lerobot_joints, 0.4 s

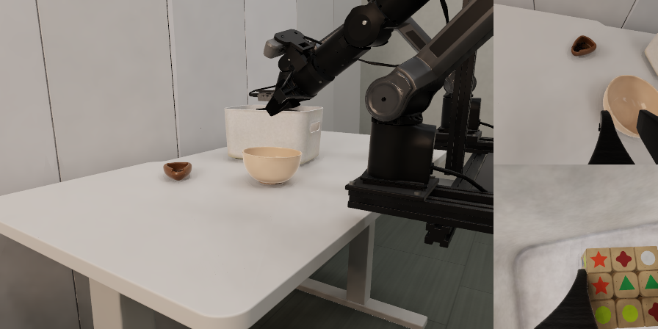R joints 16 136 -99 31 51 -87, 439 -61 69, 2 44 -90, 100 -7 -1, 57. L joints -19 50 -6 -6 -3 -9, 234 259 187, 80 -15 -58, -3 -98 21, 27. Camera -158 921 247, 56 -80 -22, -82 -57 -1
{"right_j1.pos": 16.3, "right_j2.pos": 136.0, "right_j3.pos": -98.8, "right_j4.pos": 30.6, "right_j5.pos": 50.9, "right_j6.pos": -86.5, "right_grip.pos": 57, "left_j1.pos": -18.6, "left_j2.pos": 50.3, "left_j3.pos": -6.3, "left_j4.pos": -5.5, "left_j5.pos": -3.0, "left_j6.pos": -8.5, "left_grip.pos": 27}

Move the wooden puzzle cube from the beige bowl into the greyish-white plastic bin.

{"right_j1.pos": 16.4, "right_j2.pos": 136.8, "right_j3.pos": -98.8, "right_j4.pos": 31.3, "right_j5.pos": 50.2, "right_j6.pos": -86.7, "right_grip.pos": 50, "left_j1.pos": -18.3, "left_j2.pos": 49.7, "left_j3.pos": -6.0, "left_j4.pos": -3.4, "left_j5.pos": -1.7, "left_j6.pos": -10.4, "left_grip.pos": 27}
